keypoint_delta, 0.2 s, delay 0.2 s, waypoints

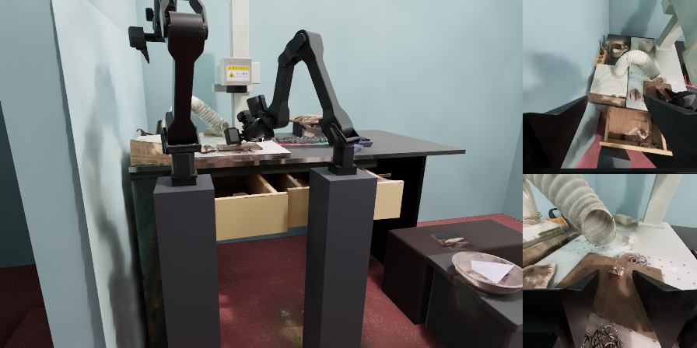R -80 201 1211, -49 39 78, 84 -1 54, 47. L -290 -75 996, -27 73 63, 92 0 39, 85. Camera 237, 0 27 96, 100 0 0

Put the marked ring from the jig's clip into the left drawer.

R489506505512498513508498502 L500500500505502500496501499
